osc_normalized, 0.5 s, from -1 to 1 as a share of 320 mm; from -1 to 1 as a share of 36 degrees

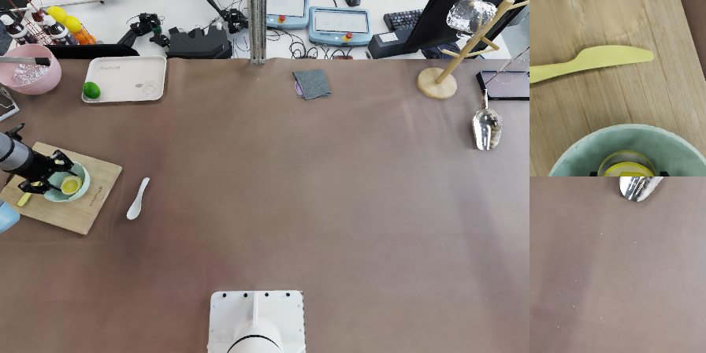R 343 -840 256, 2 -6 -100, 25 -97 7, 88. L 448 603 56, 0 0 -100, 82 -57 0, 56. Camera 182 -19 795, 35 -1 -94, -1 -100 0

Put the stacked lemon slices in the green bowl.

[0.000, 0.000, 0.000, 0.000, 0.000, 0.000, -1.00, 0.002, 0.000, 0.001, 0.000, 0.000, 0.000, -0.62]
